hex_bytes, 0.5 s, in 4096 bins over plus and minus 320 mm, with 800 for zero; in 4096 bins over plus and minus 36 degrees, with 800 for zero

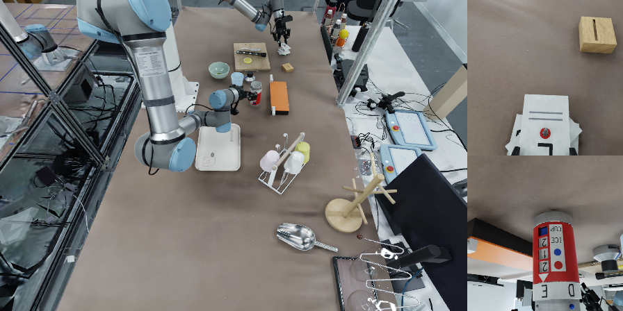R 90 858 1045, 53 43 73, -81 -1 59, 87. L 362 949 1667, 22 85 -48, -90 -1 -43, 50. Camera 1000, 0 81 58, 100 0 0

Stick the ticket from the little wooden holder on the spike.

8008008008008008000007F4804814800800800E1F
